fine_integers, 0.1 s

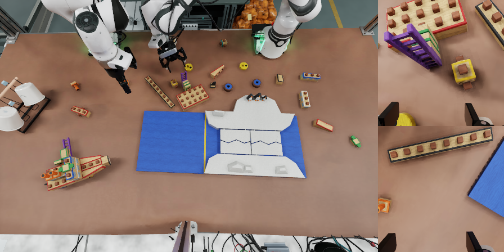R 350 -292 174, 0 -1 -100, 87 49 0, 89. L 177 -51 65, 36 31 -88, 26 -94 -23, 84. Camera 826 30 936, -33 -2 -94, 0 100 -2
34954,-29201,17412,15779,27087,-79,8863,17677,-5104,6485,-27846,-3028,-5804,8379

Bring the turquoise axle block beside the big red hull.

34938,-29205,17392,15787,27085,-84,8935,12630,854,6704,-26845,1700,-2614,8412
